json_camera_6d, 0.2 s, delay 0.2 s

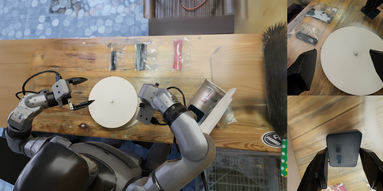R 52 21 673, 20 14 97, -87 -44 24, 46. L -198 -18 639, 85 -26 46, 38 90 -20, 79. Camera 708, -19 -13 -97
{"right": {"position": [0.052, 0.021, 0.673], "rotation": [-0.457, 0.889, -0.032, -0.868, -0.437, 0.236], "gripper": 0.046}, "left": {"position": [-0.198, -0.018, 0.639], "rotation": [0.367, -0.348, -0.862, 0.384, 0.901, -0.200], "gripper": 0.079}}

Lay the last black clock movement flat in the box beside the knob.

{"right": {"position": [0.049, 0.018, 0.644], "rotation": [-0.507, 0.861, -0.026, -0.842, -0.489, 0.226], "gripper": 0.031}, "left": {"position": [-0.198, -0.018, 0.639], "rotation": [0.367, -0.348, -0.863, 0.383, 0.902, -0.201], "gripper": 0.080}}
